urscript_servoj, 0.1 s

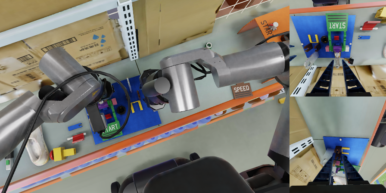R joints -102 -61 81 -120 -89 67 87, 352 -33 93, 20 23 -95, -98 4 -20, 28. L joints -117 58 -96 -99 -67 -73 29, 387 111 109, 2 -1 -100, 1 100 -1, 25. Camera 205 11 846, 18 -6 -98, -33 -94 0
servoj([-1.7821, -1.0675, 1.4105, -2.0883, -1.5620, 1.1611, 1.5123]) # right
rq_move(183) # right
servoj([-2.0364, 1.0072, -1.6765, -1.7291, -1.1683, -1.2807, 0.5028]) # left
rq_move(191) # left

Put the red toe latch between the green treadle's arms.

rq_move(185) # right
servoj([-2.0229, 1.1032, -1.6521, -1.8005, -1.1486, -1.2787, 0.3511]) # left
